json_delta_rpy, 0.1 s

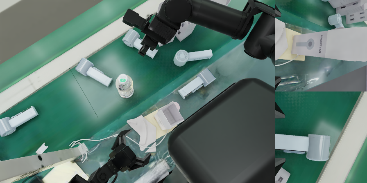R 458 -149 81, 22 12 -97, 47 -88 0, 71. L 149 94 125, 7 -82 -57, -100 -9 0, 98. Camera 173 91 950, 16 -11 -98, -58 -82 0

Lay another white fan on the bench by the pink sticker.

{"right": {"position": {"x": 1.7, "y": 0.1, "z": -0.5}, "rotation": {"roll": 0.1, "pitch": 0.5, "yaw": -1.2}}}
